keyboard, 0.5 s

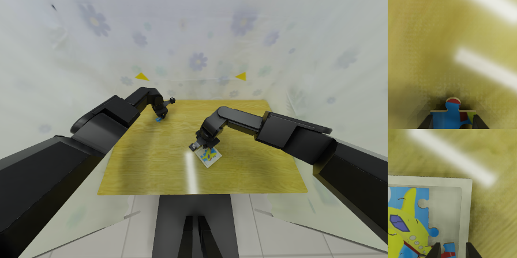R 55 534 201, -15 98 -13, -65 0 76, 17. L -200 579 426, -2 100 -1, 58 0 -82, 27. Base. Camera 596, 1 87 49, 100 -1 0

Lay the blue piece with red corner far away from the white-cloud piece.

L> r14 j1 x5
